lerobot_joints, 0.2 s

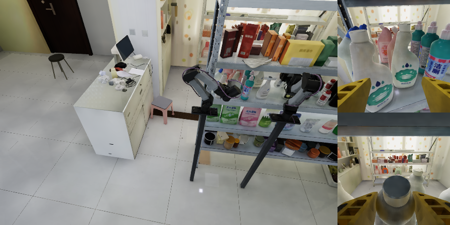R joints -8 70 11 65 -7 -1, 344 -342 216, 99 -3 10, -3 -100 2, 47. L joints -99 48 16 -9 -82 -40, 137 131 177, 96 -26 -9, -26 -97 -2, 72. Camera -1119 448 1031, 72 10 -69, 14 -99 0
{"right_j1.pos": -8.3, "right_j2.pos": 70.0, "right_j3.pos": 11.0, "right_j4.pos": 64.7, "right_j5.pos": -6.7, "right_j6.pos": -0.6, "right_grip.pos": 50, "left_j1.pos": -99.1, "left_j2.pos": 47.9, "left_j3.pos": 15.8, "left_j4.pos": -9.2, "left_j5.pos": -82.4, "left_j6.pos": -39.9, "left_grip.pos": 76}

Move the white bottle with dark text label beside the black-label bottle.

{"right_j1.pos": -8.7, "right_j2.pos": 70.4, "right_j3.pos": 9.2, "right_j4.pos": 62.6, "right_j5.pos": -8.4, "right_j6.pos": 0.5, "right_grip.pos": 27, "left_j1.pos": -99.1, "left_j2.pos": 47.9, "left_j3.pos": 15.8, "left_j4.pos": -9.2, "left_j5.pos": -82.4, "left_j6.pos": -39.9, "left_grip.pos": 77}
